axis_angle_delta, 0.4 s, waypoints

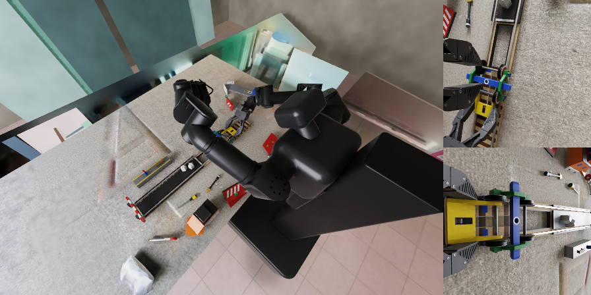R 424 -66 39, 2 70 -72, 100 -1 2, 71. L 487 58 207, -24 -6 -97, 21 -98 1, 32. Camera -38 468 996, 38 -36 -85, -70 -71 -1

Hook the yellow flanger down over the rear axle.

right position: 0.0 -0.8 -0.1; rotation: -0.96 -0.12 -0.25 0.3; gripper: 3.0
left position: 0.0 0.0 0.0
